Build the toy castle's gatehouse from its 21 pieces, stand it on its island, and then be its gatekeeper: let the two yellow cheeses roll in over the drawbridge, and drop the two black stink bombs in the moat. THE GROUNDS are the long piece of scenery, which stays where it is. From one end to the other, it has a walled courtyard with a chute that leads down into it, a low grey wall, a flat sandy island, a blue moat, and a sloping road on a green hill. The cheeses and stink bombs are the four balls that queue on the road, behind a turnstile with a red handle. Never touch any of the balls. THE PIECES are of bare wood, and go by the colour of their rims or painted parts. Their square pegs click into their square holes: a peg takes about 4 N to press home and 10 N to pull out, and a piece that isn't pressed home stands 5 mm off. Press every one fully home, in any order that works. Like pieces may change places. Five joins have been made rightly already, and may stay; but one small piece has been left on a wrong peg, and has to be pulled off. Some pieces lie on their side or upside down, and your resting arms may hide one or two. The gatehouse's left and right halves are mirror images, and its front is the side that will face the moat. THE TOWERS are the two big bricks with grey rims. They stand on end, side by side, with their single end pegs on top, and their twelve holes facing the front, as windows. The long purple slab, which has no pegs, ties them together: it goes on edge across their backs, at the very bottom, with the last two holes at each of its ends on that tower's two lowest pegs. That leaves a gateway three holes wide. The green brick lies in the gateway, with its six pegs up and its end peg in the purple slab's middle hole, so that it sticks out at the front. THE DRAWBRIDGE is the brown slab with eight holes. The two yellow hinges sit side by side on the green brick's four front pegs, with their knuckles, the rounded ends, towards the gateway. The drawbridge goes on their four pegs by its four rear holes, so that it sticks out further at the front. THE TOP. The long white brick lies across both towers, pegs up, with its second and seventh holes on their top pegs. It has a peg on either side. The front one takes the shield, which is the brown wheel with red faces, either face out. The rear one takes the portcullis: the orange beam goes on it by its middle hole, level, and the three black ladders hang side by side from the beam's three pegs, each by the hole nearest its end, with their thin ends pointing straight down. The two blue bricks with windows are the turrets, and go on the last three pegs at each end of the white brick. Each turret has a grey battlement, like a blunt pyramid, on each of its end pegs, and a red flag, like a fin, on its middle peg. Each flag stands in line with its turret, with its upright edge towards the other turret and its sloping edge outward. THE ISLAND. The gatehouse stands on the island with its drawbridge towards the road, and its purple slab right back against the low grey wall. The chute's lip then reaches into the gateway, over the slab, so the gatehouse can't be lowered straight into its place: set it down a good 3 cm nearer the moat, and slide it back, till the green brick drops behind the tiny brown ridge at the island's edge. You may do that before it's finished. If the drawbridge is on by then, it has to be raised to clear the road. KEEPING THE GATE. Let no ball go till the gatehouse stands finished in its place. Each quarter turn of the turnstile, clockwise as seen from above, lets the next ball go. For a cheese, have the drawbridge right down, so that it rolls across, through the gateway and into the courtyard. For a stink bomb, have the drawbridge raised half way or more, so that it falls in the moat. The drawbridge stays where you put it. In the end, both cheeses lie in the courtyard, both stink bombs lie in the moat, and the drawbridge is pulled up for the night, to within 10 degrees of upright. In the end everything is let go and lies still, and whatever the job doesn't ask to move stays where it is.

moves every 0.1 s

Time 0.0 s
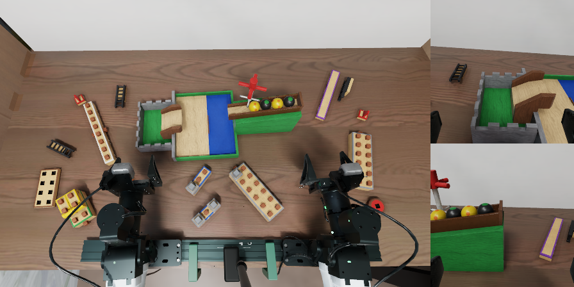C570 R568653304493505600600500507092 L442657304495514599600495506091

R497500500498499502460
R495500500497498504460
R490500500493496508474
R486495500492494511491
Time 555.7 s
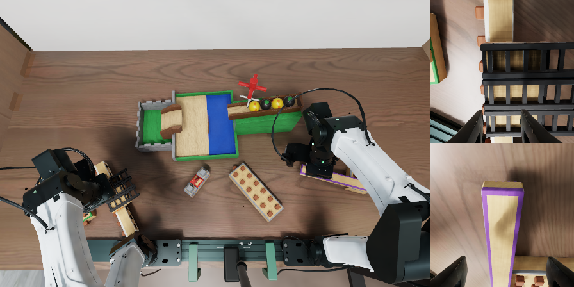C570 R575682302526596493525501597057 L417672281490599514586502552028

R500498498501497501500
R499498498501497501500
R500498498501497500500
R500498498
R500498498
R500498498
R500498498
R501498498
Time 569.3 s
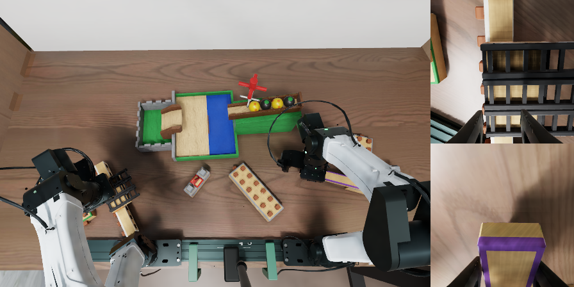C570 R574694301526596493526500597033 L417672281490599514586502552028

R500499502501500500482
R500499502501500500488
R500499501501500500488
R500499501500500500488
R500491501
R500483501
R493471500
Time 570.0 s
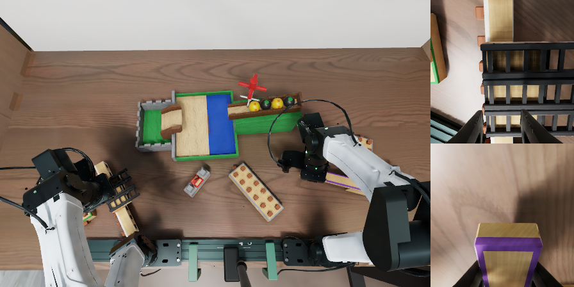C570 R574692299525596489526504596031 L417672281490599514586502552028

R487460501502499501490
R477459501504495501490
R470463502507490501490
R468469497506488501490
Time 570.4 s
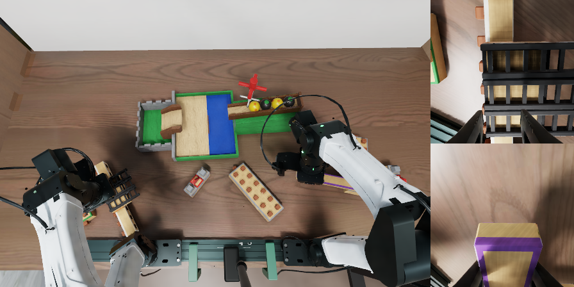C570 R566684295524596487519508598031 L417672281490599514586502552028

R468474491505487501490
R468477488505485502490
R474480491505487502490
R475484486505485502490
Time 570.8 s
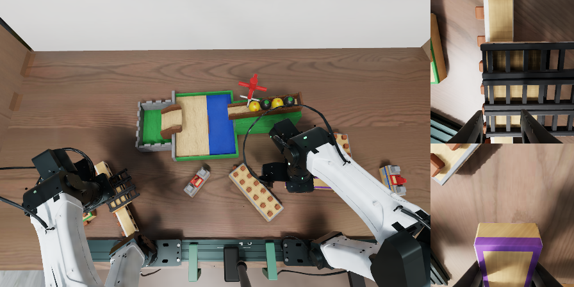C570 R556679290523597491502509600031 L417672281490599514586502552028

R475486481504483501490
R475490475503479501490
R480494471502479501490
R485499470501478500490
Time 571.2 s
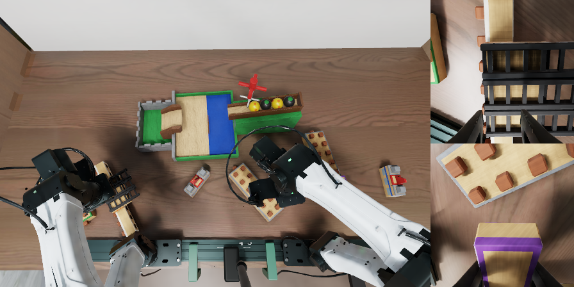C570 R546678282522598498479507597031 L417672281490599514586502552028

R488500472502478500490
R491502475502477500490
R493503479503477501490
R496502488504483501490
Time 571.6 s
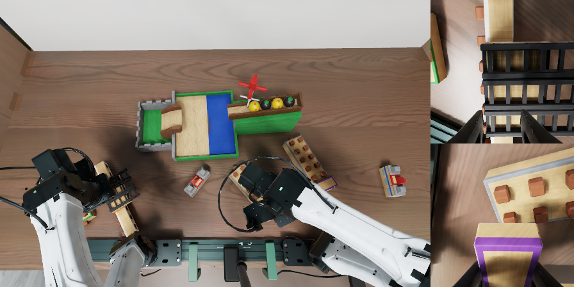C570 R542679272521598501457508590031 L417672281490599514586502552028

R498503493505483500490
R499506495506481499490
R502507502508482498490
R505505509510485497490
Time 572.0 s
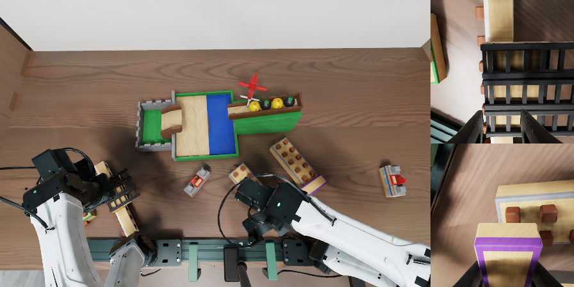C570 R540683269519598506444506583031 L417672281490599514586502552028

R507502513510488497490
R507502512509491497490
R506502510508493497490
R505503508507495497490
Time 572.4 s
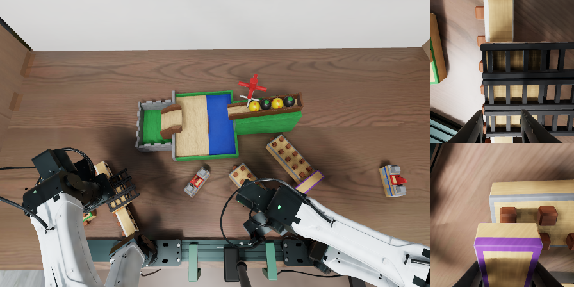C570 R541685271519598511440503580031 L417672281490599514586502552028

R505504507506495498490
R504502507505496498490
R505500506505496497490
R505498507505497497490
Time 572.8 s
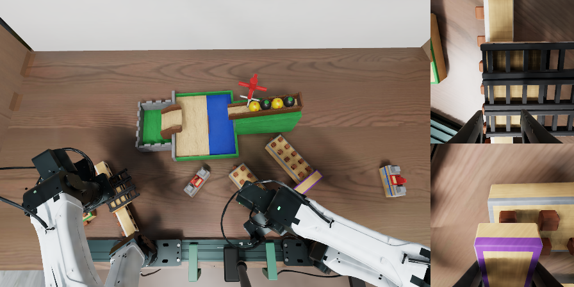C570 R541686271519598511439502579031 L417672281490599514586502552028

R505498507505497497490
R504498507505497497490
R504498507505497497490
R504498507505497497490
R504497507505497497490
R504497507505497497490
R504498506505497498490
R503498505504497498490
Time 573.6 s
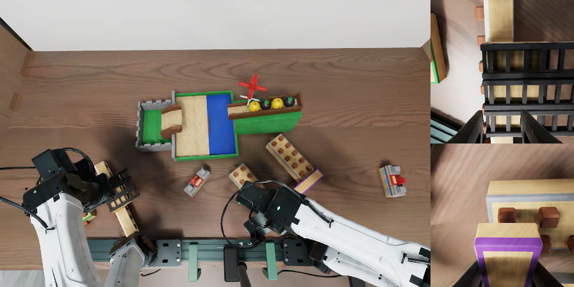C570 R541686271520597513439502579031 L417672281490599514586502552028

R503498504504497498490
R503498504503497499490
R503498504503497499490
R503497504503497499490
R502497505504498499490
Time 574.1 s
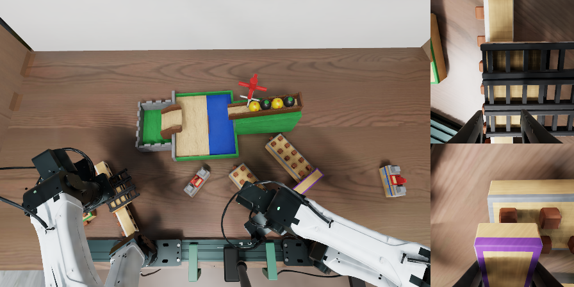C570 R541687271520597513438502578031 L417672281490599514586502552028

R502497505504498499490
R502497505504498499490
R502497505504498499490
R502497505504498499490
R502497505504498499490
R502497504503498499490
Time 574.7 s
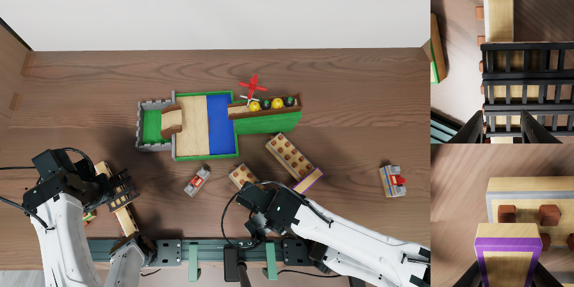C570 R542686272521597515438501578031 L417672281490599514586502552028

R501498503
hold
hold
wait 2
R500502500
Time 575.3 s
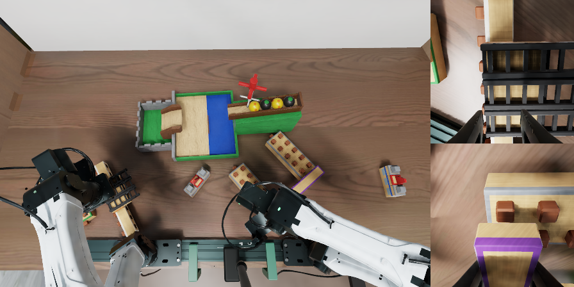C570 R542686272521596516437501577031 L417672281490599514586502552028

R499505499
R500506499
R500507498501500500490
R500508498
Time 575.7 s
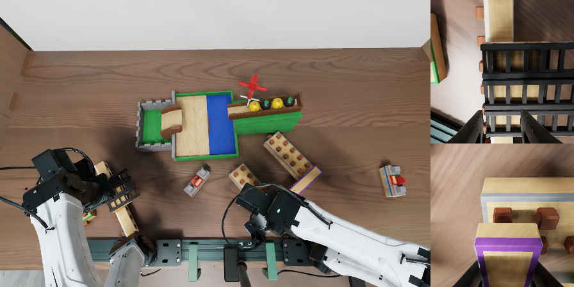C570 R541688272520597517436499577031 L417672281490599514586502552028

R500507498
R501504499
R501502500
R501502500
R501502500
R501502500
R501502499
R501502499
R501502499
R501502499
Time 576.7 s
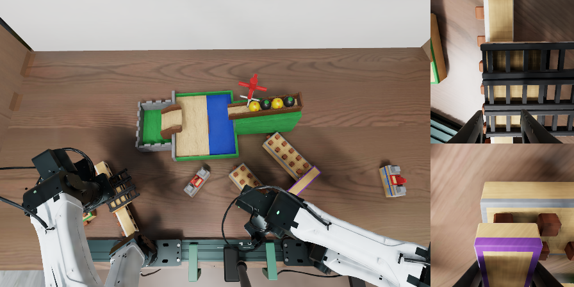C570 R541689272519596518435499576031 L417672281490599514586502552028

R501502499
hold
hold
hold
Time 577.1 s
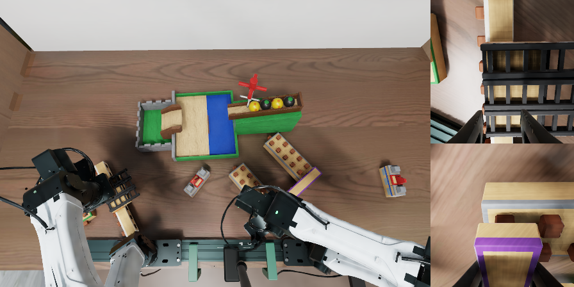C570 R541689272520596517436499577031 L417672281490599514586502552028

hold
hold
hold
R501502501
R501503501
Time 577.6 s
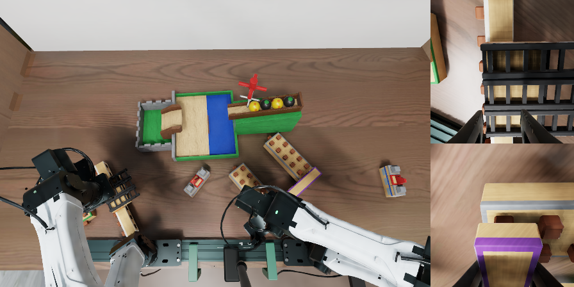C570 R541690272520596518436499577031 L417672281490599514586502552028

R502502500
R502501500
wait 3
R501501501500500499490
R501502500
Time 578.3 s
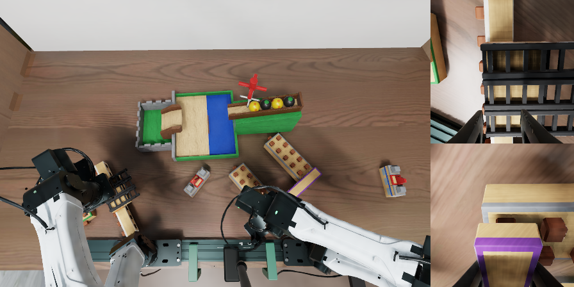C570 R542690272520596517436500577031 L417672281490599514586502552028

R501503500499500498490
R502504499
R501503500
hold
